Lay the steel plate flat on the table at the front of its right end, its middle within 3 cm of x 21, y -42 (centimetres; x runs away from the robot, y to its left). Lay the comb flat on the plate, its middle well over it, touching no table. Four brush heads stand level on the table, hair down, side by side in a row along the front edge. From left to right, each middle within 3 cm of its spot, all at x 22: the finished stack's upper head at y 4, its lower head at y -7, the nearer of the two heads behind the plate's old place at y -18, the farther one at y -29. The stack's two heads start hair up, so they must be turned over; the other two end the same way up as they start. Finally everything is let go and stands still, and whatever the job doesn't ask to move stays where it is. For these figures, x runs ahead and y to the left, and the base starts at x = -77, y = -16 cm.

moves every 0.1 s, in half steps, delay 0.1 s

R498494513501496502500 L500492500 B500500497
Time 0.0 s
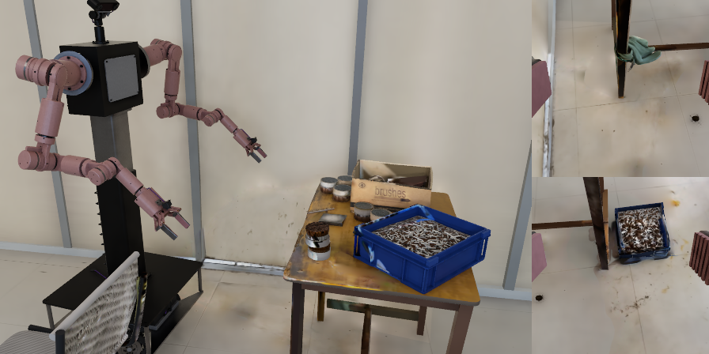C520 R429689612571567477470500405082e306634650 L495692826570568477470499405082e376634870 E500539

R494492527501494504500 L498484494
R491478558498486507500 L496468495501500504500
R489468583499480509500 L494452496502500506500
R490458598497476511500 L496438495499502504500
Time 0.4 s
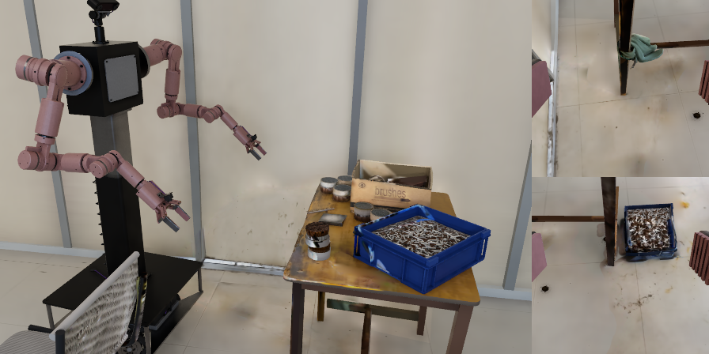C520 R428684621571568483479498402082e306634650 L495687827569570479471500404082e378634871 E500539

R487454607498472513500 L494436496500502506500
R488452611497472511500 L496432495502502506500
R489450609497472511500 L496430495501502504500
R492450610498472513500 L496432495501500504500
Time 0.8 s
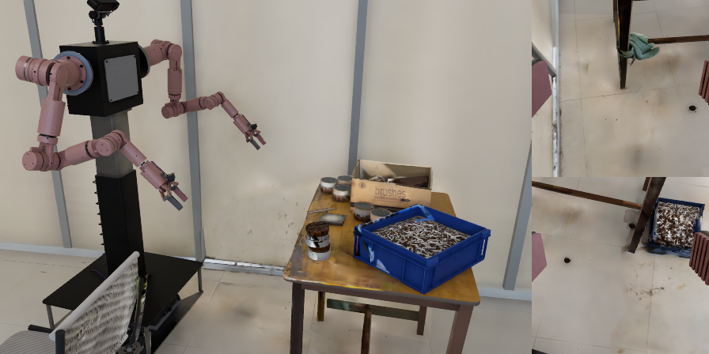C520 R425674645566575496501494400082e309634651 L494674828565573479470500405082e384633872 E500539

R494448609497472511500 L496434495502500506500
R493448612497470511500 L496432493500502506500
R492448610497472511500 L498430492499502504500
R493446612497472511500 L498430494501502504500
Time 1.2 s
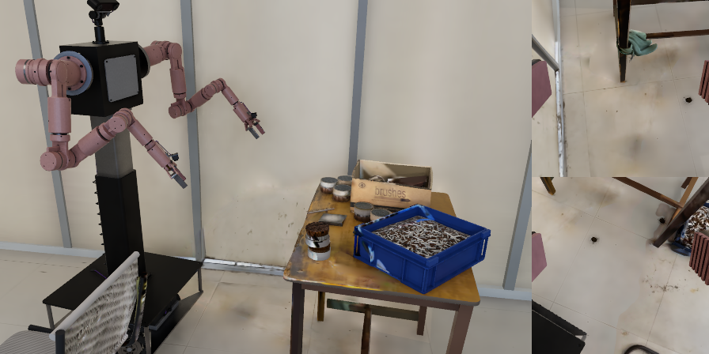C520 R423664670557581508525492403082e323632654 L492660828561577481469500405082e394631870 E500539

R493446614497470511500 L496432495502502506500
R493446614497472511500 L496430495501500504500
R491446614499472511500 L498430494501500504500
R491446614499470511500 L498438494499502504500
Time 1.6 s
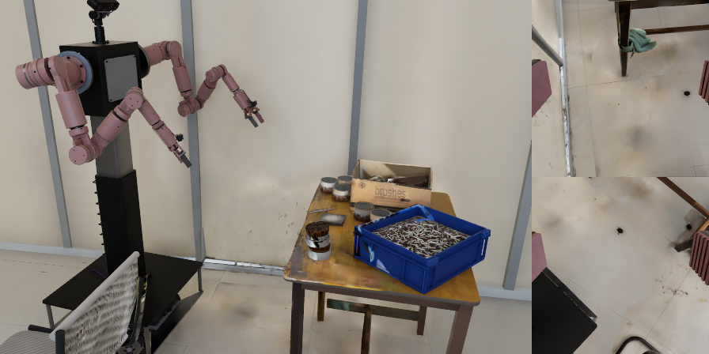C520 R421652694547586517546492412082e341626662 L491646828557580482469501405082e406626867 E500539

R491446614498470513500 L499442496499502504500
R489446615498472513500 L499460496
R488444618498472513500 L500474494
R489450607497472511500 L498488494
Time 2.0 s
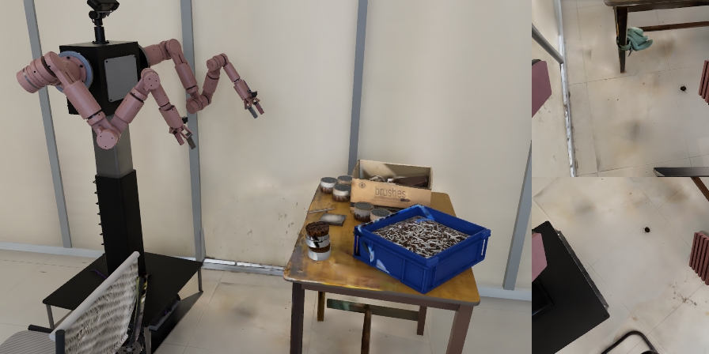C520 R419641719534591524566496425082e355614675 L491636828555582482468501405082e416621863 E500539

R491452595499476509500 L501496496
R490472564499484509500 L499500496
R493480542500490506500 L499500496
R494490521 L499500496
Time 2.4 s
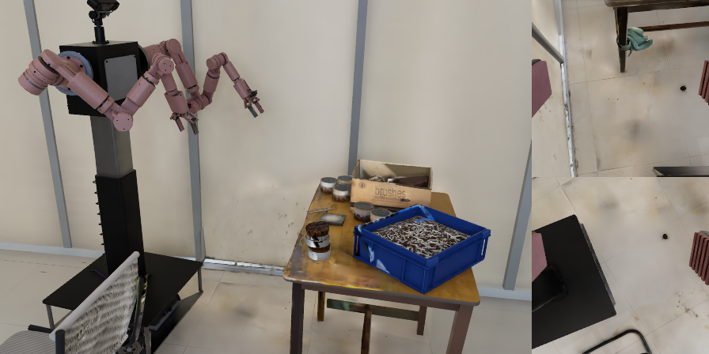C520 R417633736524593527577499436082e363602686 L490635828555582482468501405082e416620863 E500539

R496498506 L498500494e500500487
R497500503 Le500500487
R496502501
R494502502
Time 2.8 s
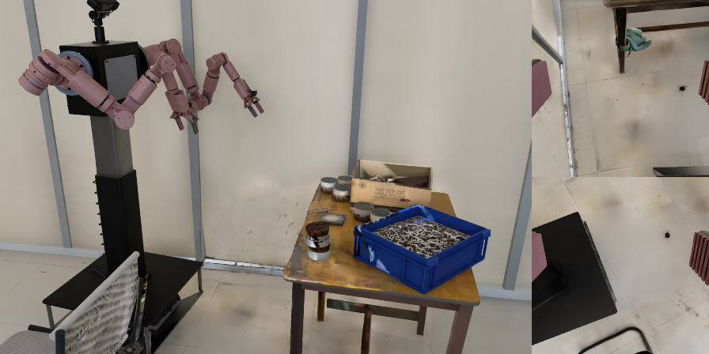C520 R417633737523593527578499437082e364601687 L490635827555582482468501405082e416620862 E500539

R494500502
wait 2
B505501500
B510502500
B514503500
B517504500
B518504500
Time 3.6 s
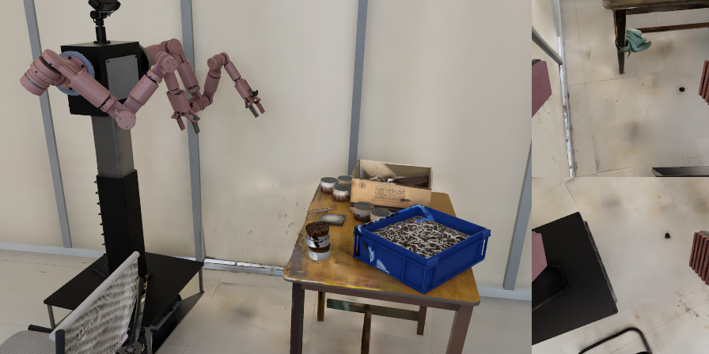C520 R419633737523593528578499437082e366601686 L492635827555582482468500405082e418621861 E500539

B519504500
B519504500
B519504500
B519504500
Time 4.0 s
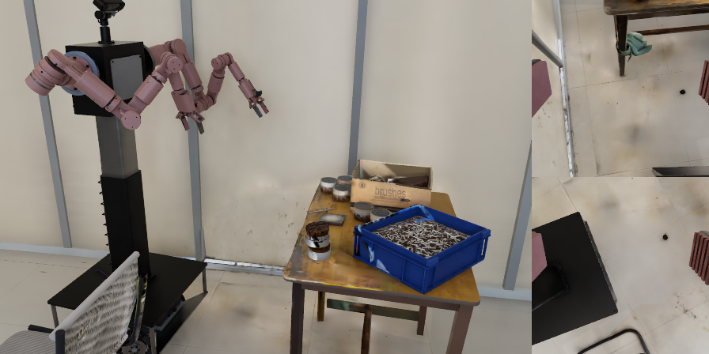C520 R424633736523593528578499437082e370601686 L497635826555582482468500405082e423621861 E500539

B518504500
B518504500
B518504500
B519504500
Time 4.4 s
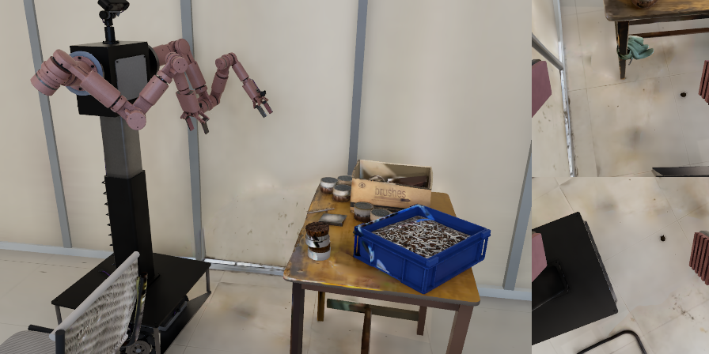C520 R429633736523593528578499437082e375601685 L502635825555582482468500405082e428621860 E500539

B519504500
B519504500
B519504500
B518504500
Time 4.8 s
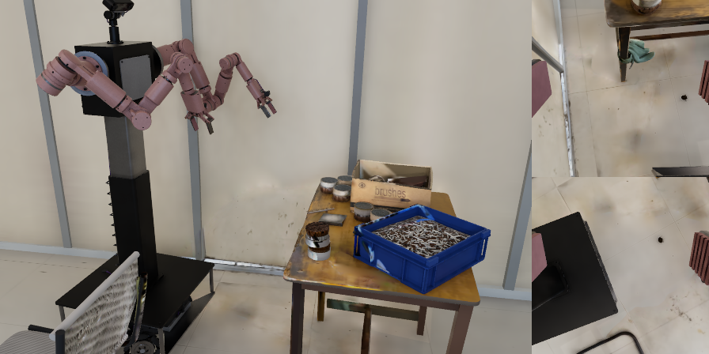C520 R433633735523593528578499437082e380601685 L507635825555582482468500405082e433621859 E500539

B518504500
B518504500
B518504500
B519504500
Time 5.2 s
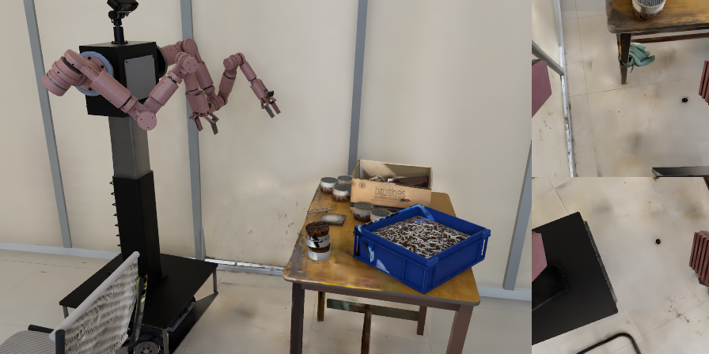C520 R438633734523593528578499437082e385601684 L512635824555582482468500405082e438621859 E500539

B519504500
B519504500
B519504500
B518504500
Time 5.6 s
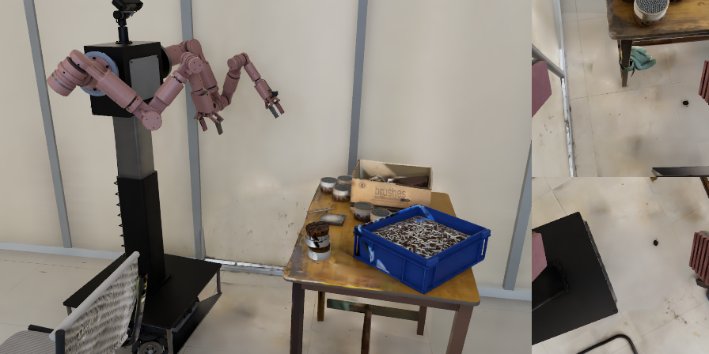C520 R443633734523593528578500437082e390601683 L517635823555582482468500405082e442621858 E500539

B518504500
B518504500
B518504500
B519504500
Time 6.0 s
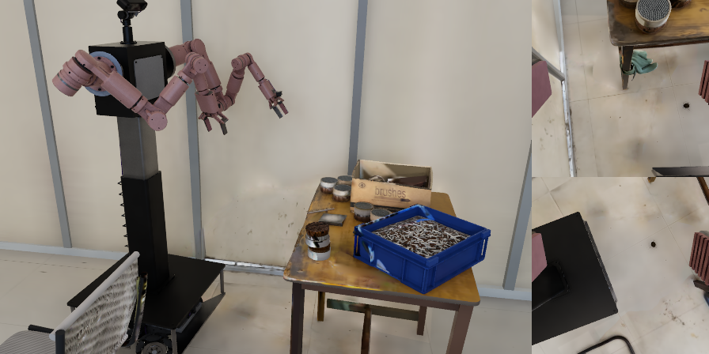C520 R448633733523593528578500437082e395601683 L521635823555582482468500405082e447621857 E500539

B519504500
B519504500
B519504500
B518504500
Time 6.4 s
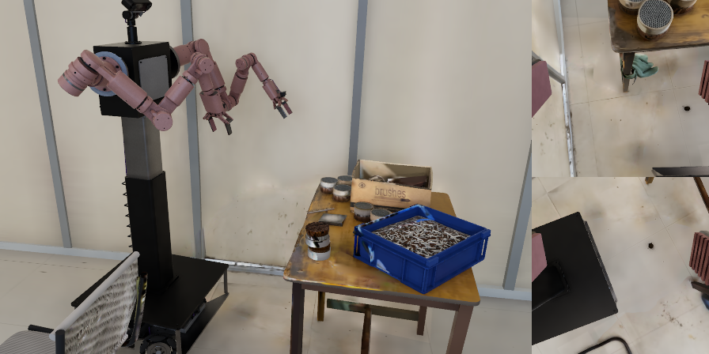C520 R453633732523593528578500437082e400601682 L526635822555582482468500405082e452621857 E500539

B518504500
B518504500
B518504500
B519504500
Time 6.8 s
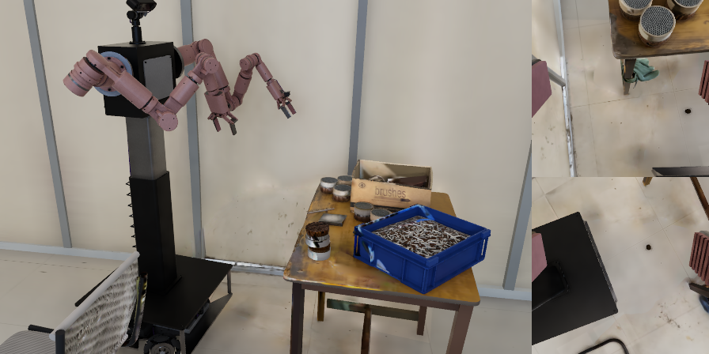C520 R458633732523593528578500437082e404601681 L531635821555582482468500405082e457621856 E500539

B519504500
B519504500
B519504500
B518504500
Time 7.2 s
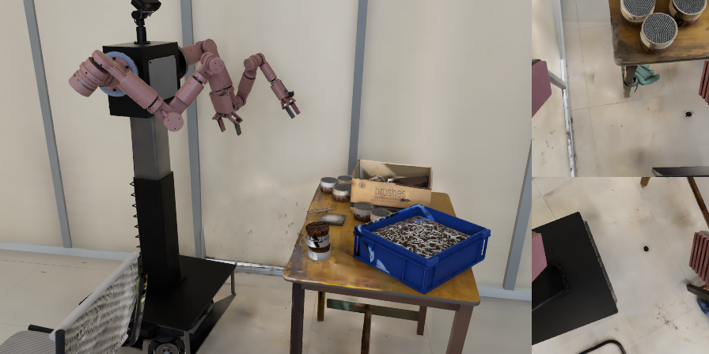C520 R463633731523593528578500437082e409601681 L536635821555582482468500405082e462621855 E500539

B518504500
B518504500
B518504500
B519504500
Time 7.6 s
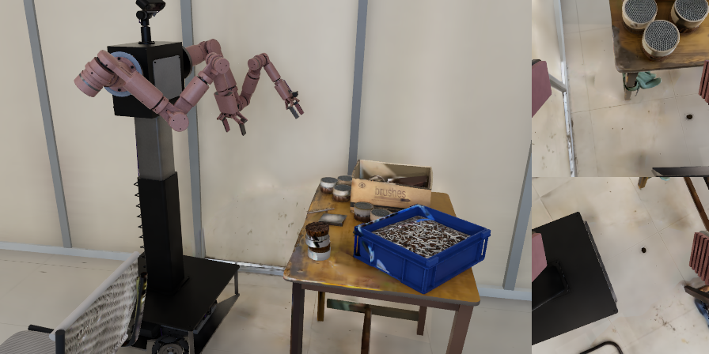C520 R467633730523593528578500437082e414601680 L541635820555582482468500405082e467621855 E500539

B519504500
B519504500
B519504500
B518504500
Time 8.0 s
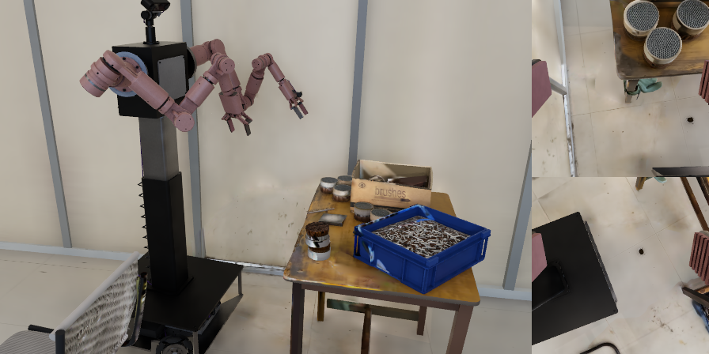C520 R472633730523593528578500437082e419601679 L546635819555582482468500405082e472621854 E500539

B518504500
B518504500
B518504500
B519504500
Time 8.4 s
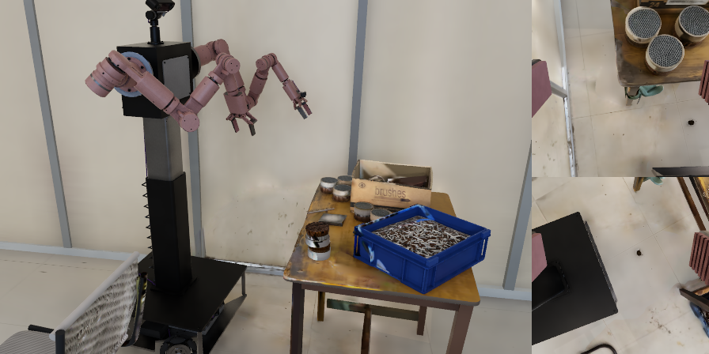C520 R477633729523593528578500437082e424601679 L551635819555582482468500405082e476621853 E500539

B519504500
B519504500
B519504500
B518504500
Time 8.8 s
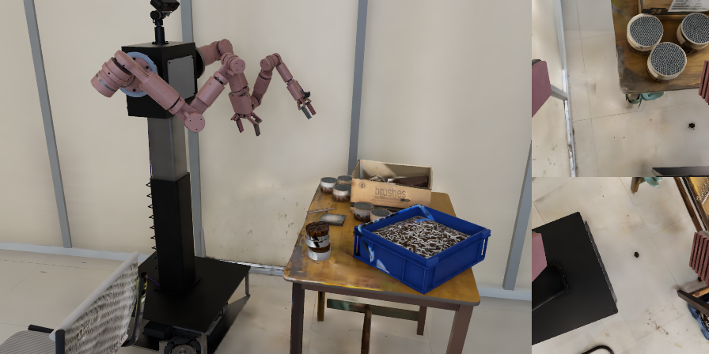C520 R482633728523593528578500437082e429601678 L556635818555582482468500405082e481621853 E500539

B518504500
B518504500
B518504500
B519504500
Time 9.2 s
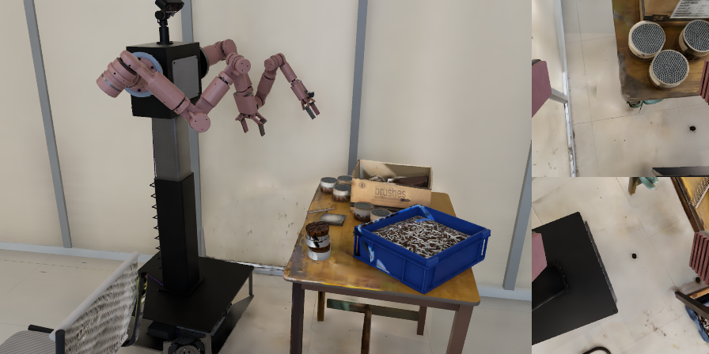C520 R487633728523593528578500437082e434601677 L560635817555582482468500405082e486621852 E500539

B519504500
B519504500
B519504500
B518504500
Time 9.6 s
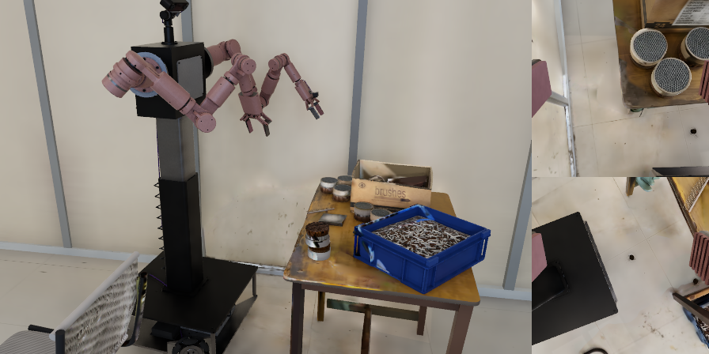C520 R492633727523593528578500437082e438601676 L565635817555582482468500405082e491621851 E500539

B518504500
B518504500
B518504500
B519504500
